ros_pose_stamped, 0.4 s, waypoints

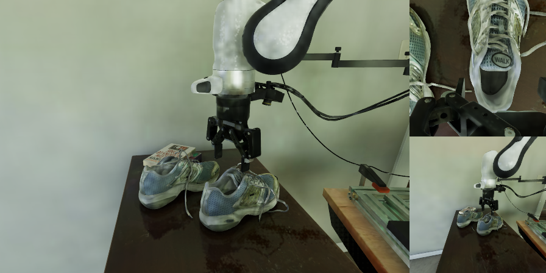R 439 -131 138, 0 0 -100, -66 75 0, 88. Camera 468 382 393, 6 -94 -34, -100 -6 0
pose: {position: {x: 0.4392, y: -0.1306, z: 0.1381}, orientation: {x: -0.354, y: 0.935, z: 0.002, w: 0.002}}
gripper: {position: 0.0881}

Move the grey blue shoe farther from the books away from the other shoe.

pose: {position: {x: 0.4349, y: -0.1309, z: 0.0682}, orientation: {x: -0.356, y: 0.934, z: 0.001, w: -0.002}}
